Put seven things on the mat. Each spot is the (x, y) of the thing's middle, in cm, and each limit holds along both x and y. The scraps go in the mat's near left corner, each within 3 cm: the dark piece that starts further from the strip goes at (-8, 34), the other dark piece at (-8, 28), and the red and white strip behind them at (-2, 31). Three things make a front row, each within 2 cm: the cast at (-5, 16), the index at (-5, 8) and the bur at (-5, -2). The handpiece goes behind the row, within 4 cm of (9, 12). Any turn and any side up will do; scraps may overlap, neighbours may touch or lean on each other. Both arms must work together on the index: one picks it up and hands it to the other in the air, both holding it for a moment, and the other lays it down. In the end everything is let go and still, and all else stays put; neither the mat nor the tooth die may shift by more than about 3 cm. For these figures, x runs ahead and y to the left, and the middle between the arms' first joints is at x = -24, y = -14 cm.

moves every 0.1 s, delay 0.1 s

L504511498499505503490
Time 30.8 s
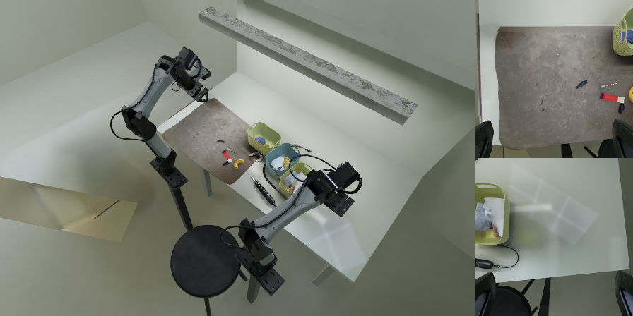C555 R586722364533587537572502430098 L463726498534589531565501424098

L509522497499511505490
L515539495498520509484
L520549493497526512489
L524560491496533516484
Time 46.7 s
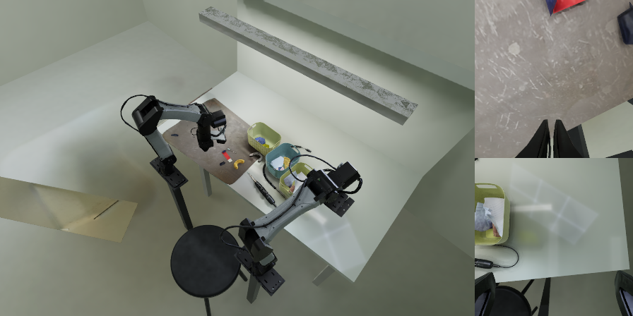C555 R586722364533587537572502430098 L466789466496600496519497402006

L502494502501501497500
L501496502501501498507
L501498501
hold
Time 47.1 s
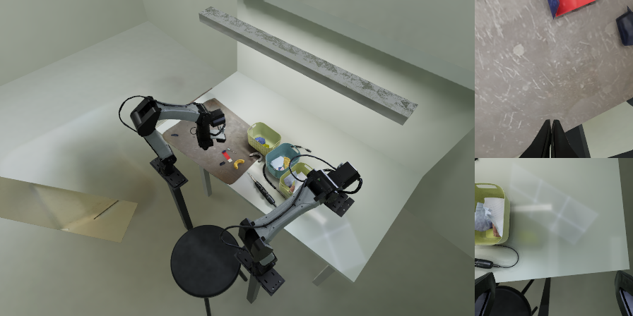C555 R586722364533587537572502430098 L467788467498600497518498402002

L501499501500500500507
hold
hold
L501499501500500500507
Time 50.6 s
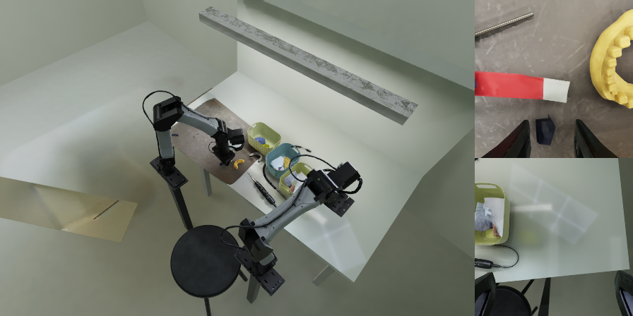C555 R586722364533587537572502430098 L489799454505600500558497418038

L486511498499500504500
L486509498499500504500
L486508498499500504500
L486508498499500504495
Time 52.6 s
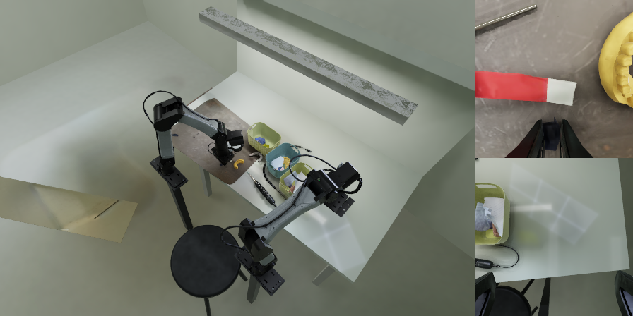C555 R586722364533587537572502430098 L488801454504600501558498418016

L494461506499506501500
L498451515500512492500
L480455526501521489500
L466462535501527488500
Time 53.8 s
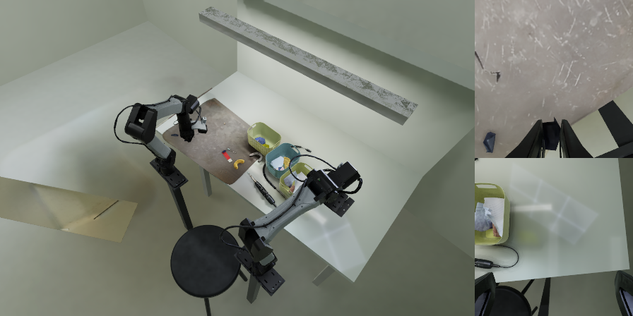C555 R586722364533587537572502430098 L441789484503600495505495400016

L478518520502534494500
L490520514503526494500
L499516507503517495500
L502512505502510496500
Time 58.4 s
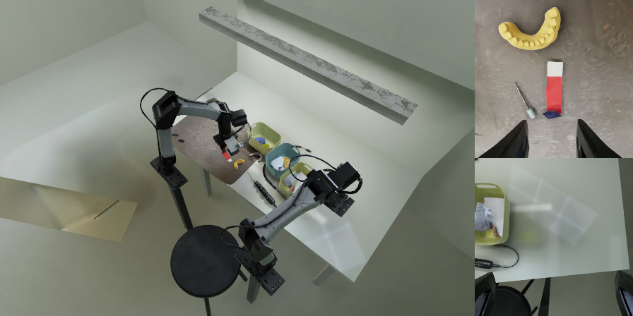C555 R586722364533587537572502430098 L494785461502600495414499448041

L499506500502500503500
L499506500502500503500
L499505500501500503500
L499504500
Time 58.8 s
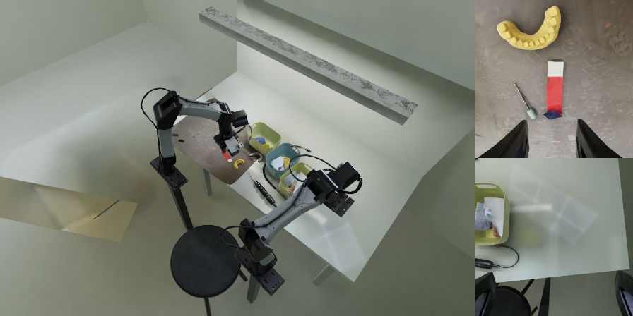C555 R586722364533587537572502430098 L494786461500600496414498449041

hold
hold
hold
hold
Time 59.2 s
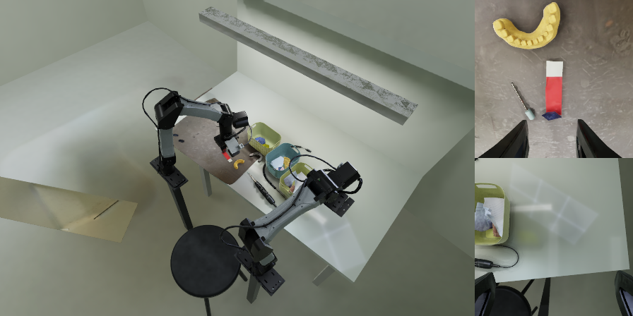C555 R586722364533587537572502430098 L494787462499600497414498448041

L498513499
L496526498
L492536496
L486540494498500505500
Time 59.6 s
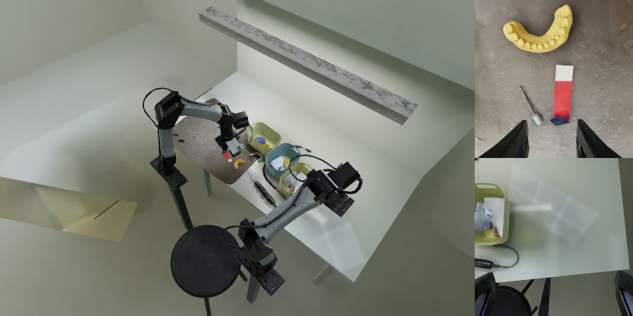C555 R586722364533587537572502430098 L496790462502600498414501448041

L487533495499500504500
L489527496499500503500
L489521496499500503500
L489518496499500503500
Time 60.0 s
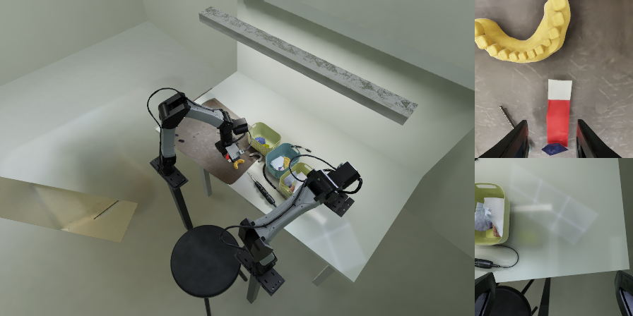C555 R586722364533587537572502430098 L495798462501600498414500448041

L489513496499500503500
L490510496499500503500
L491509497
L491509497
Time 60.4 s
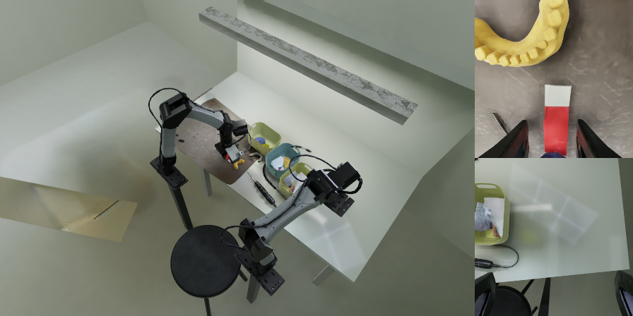C555 R586722364533587537572502430098 L495800461500600498414499448041

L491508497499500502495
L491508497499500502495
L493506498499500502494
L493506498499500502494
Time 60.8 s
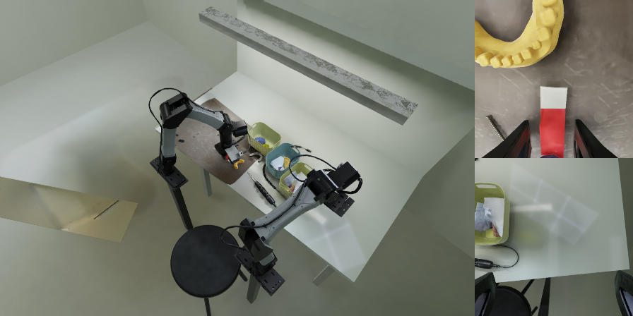C555 R586722364533587537572502430098 L494801461500600497414499448036

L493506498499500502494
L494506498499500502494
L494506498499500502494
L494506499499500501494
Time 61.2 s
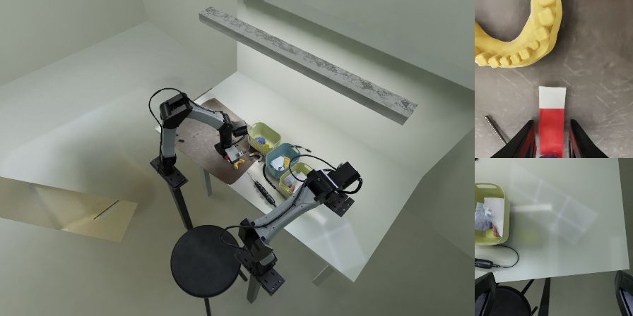C555 R586722364533587537572502430098 L494801461500600497414498448027

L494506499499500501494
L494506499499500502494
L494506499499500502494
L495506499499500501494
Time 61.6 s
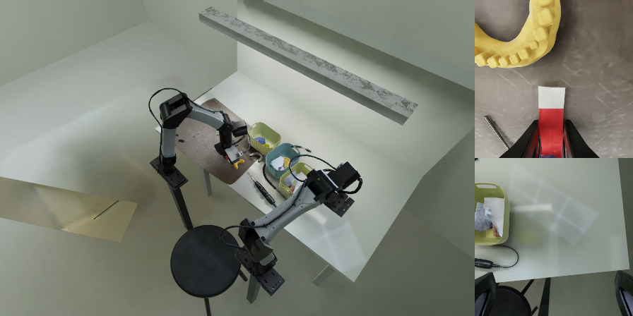C555 R586722364533587537572502430098 L494801461500600497414498448020

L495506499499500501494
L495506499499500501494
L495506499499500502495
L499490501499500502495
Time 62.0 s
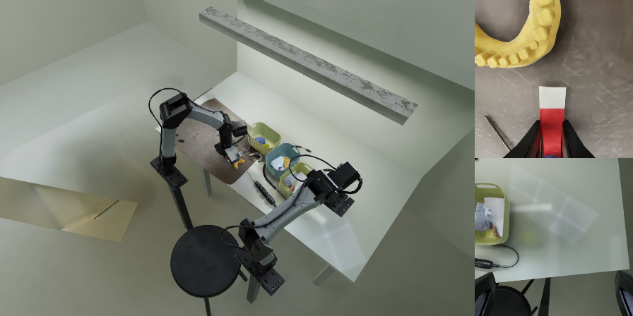C555 R586722364533587537572502430098 L494801461500600497414498448018

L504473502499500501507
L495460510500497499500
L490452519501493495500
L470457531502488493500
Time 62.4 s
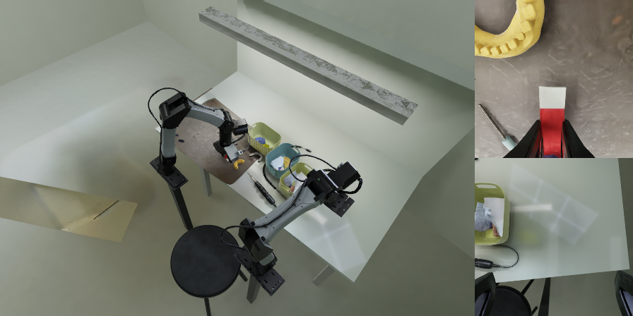C555 R586722364533587537572502430098 L490796461493600495416492447018

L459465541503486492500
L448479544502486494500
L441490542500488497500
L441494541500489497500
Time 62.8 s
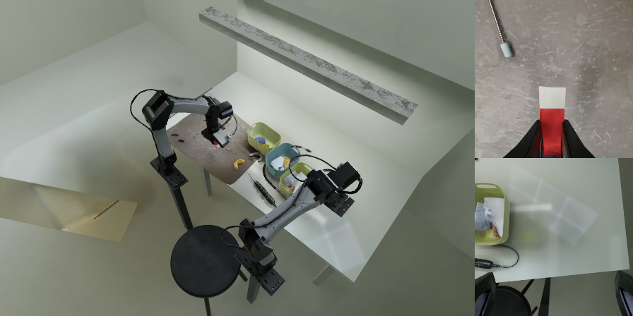C555 R586722364533587537572502430098 L476787476500600497428498431018

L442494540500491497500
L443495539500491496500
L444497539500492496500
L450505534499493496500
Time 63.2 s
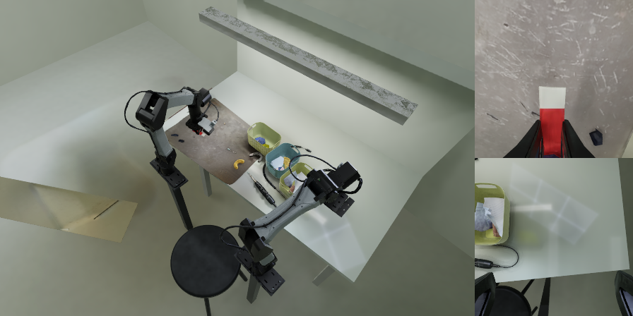C555 R586722364533587537572502430098 L456787493501600497443498418018

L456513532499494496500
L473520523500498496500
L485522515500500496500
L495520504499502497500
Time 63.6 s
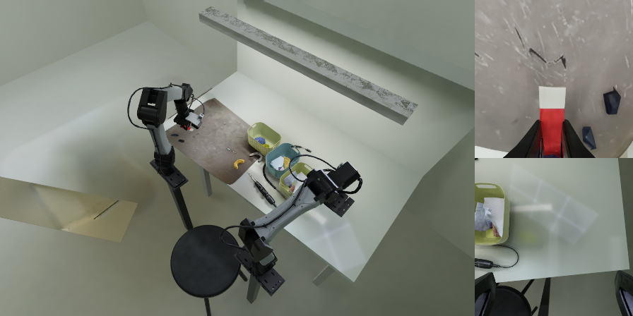C555 R586722364533587537572502430098 L441792504502600497453499412018

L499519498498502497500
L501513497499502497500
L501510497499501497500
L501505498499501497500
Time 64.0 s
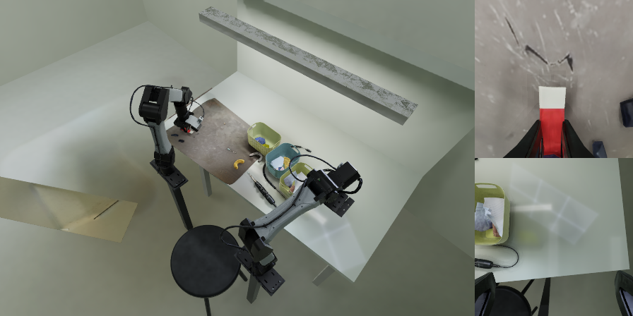C555 R586722364533587537572502430098 L440798505502600497452499413018

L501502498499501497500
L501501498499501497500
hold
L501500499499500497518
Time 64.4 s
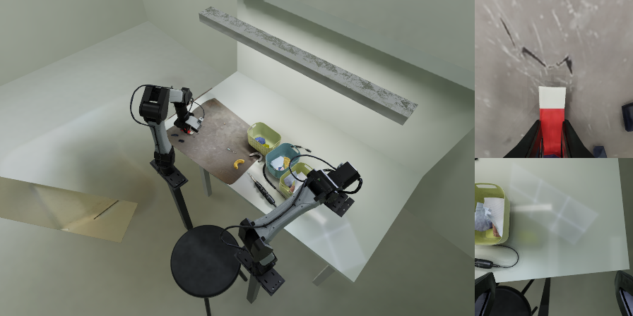C555 R586722364533587537572502430098 L440799504502600497451498413018

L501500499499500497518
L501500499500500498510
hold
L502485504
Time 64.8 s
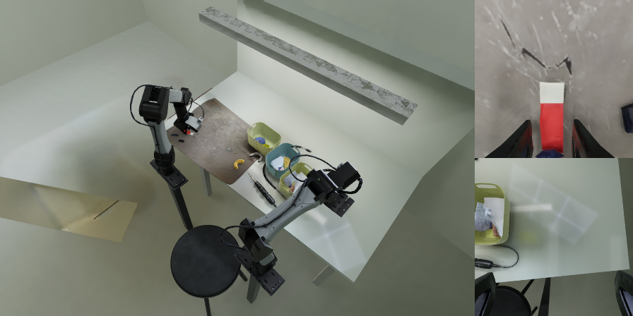C555 R586722364533587537572502430098 L440800504504600496451498413034

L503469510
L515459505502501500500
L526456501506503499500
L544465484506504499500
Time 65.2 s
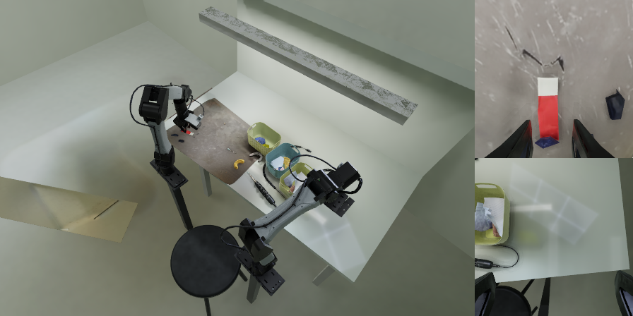C555 R586722364533587537572502430098 L443793501503600491449494414034

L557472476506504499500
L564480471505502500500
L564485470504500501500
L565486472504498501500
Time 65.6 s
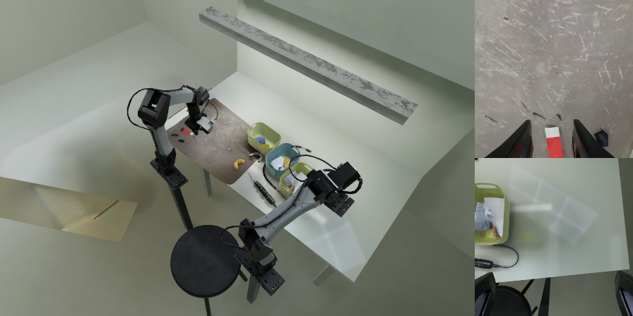C555 R586722364533587537572502430098 L460789491502600493439495421034

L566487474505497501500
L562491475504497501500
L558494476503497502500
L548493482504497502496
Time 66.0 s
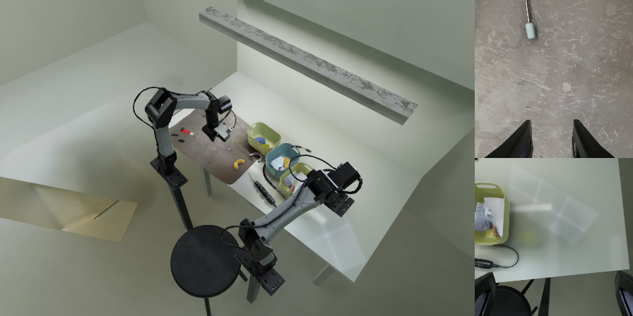C555 R586722364533587537572502430098 L484787478501600493434496425034

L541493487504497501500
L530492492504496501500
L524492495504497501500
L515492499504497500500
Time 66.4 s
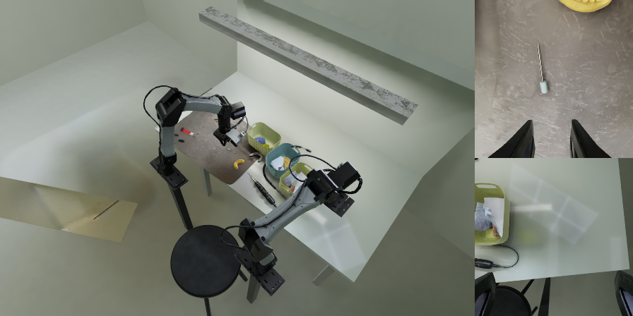C555 R586722364533587537572502430098 L494787473500600493434495425032

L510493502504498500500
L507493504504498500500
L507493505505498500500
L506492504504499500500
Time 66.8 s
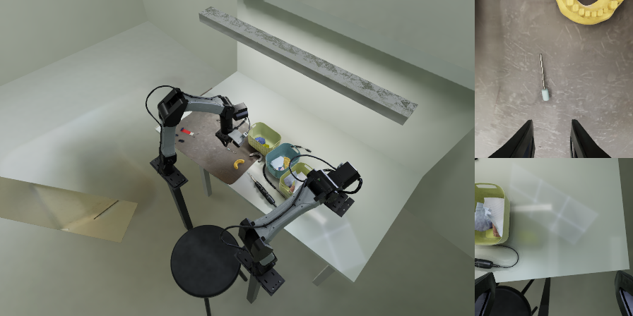C555 R586722364533587537572502430098 L495787472500600493435495424032

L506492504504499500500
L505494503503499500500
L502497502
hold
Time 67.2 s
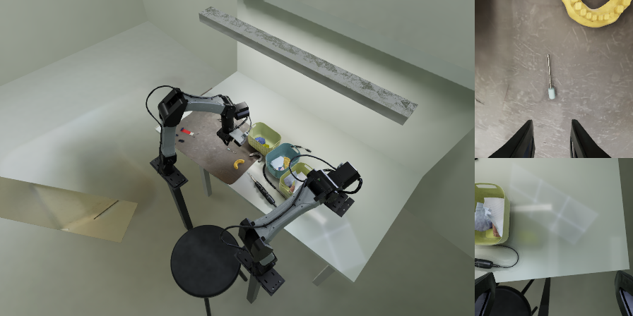C555 R586722364533587537572502430098 L497786473500600496435497424031

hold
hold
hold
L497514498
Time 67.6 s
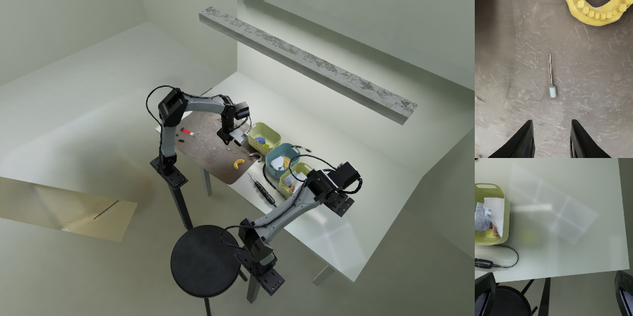C555 R586722364533587537572502430098 L497785473500600497436497423031

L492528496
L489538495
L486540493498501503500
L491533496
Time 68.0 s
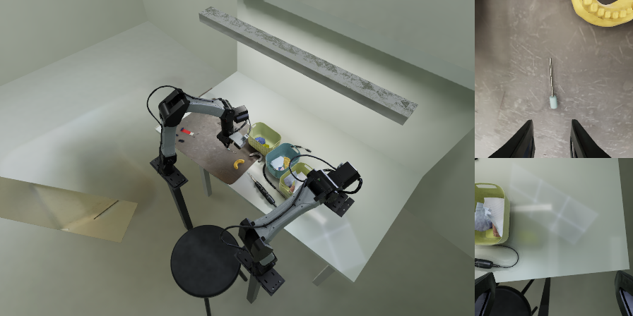C555 R586722364533587537572502430098 L497794473502600498436499423031

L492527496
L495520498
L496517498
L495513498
